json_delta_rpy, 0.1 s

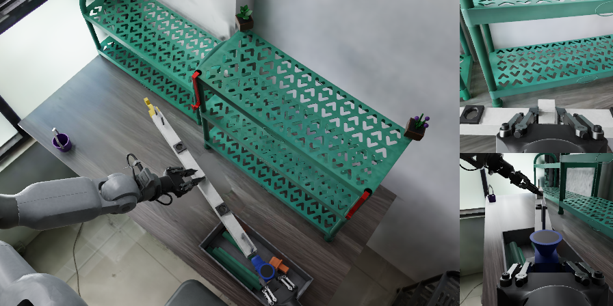R 384 21 86, 29 89 -35, 95 -31 0, 32. L 489 337 127, 78 -26 -57, -31 -95 0, 26. Camera 155 -40 1320, 34 27 -90, 62 -79 0

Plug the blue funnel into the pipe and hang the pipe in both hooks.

{"right": {"position": {"x": 0.2, "y": 2.6, "z": 0.3}, "grip": 0.00}, "left": {"grip": 0.00}}
